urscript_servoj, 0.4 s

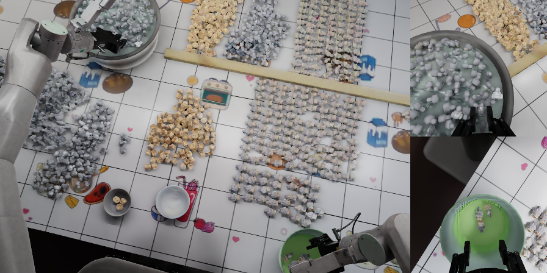R joints 83 95 -105 -126 2 -7 72, 199 -310 143, -15 22 -96, 83 56 0, 45. L joints -72 36 81 -32 -56 27 -38, 683 323 129, 58 -34 -74, -51 -86 0, 17. Camera 137 -48 1104, 30 6 -95, 21 -98 0
servoj([1.4486, 1.6518, -1.8301, -2.1978, 0.0288, -0.1205, 1.2561]) # right
rq_move(90) # right
servoj([-1.2551, 0.6322, 1.4079, -0.5653, -0.9713, 0.4700, -0.6615]) # left
rq_move(192) # left

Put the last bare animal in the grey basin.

rq_move(92) # right
servoj([-1.3023, 0.7929, 1.3603, -0.9107, -1.0281, 0.6654, -0.5301]) # left
rq_move(91) # left
